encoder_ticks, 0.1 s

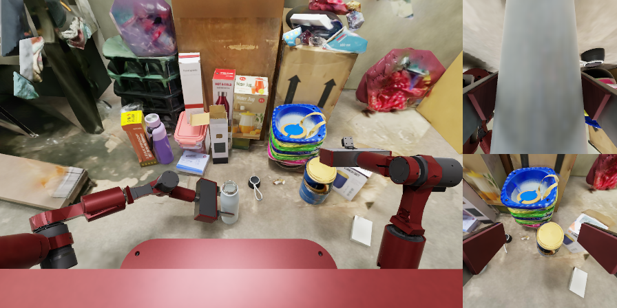R joints 119 -85 -85 -114 7 95 -3, 565 -347 382, 75 0 -67, 1 -100 0, 86. L joints -117 -86 156 -56 -92 33 -99, 511 -1 105, 4 -84 -55, 100 5 0, 73. Torso joints 37. Base. Camera 91 -2 928, 65 0 -76, 0 -100 1
3403,1086,1086,750,2128,3133,2013,86,719,1066,3823,1406,1005,2423,919,73,37,0,0,2048

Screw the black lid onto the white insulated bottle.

3403,1086,1086,750,2128,3133,2013,84,718,1077,3833,1385,1017,2422,895,32,37,0,0,2048
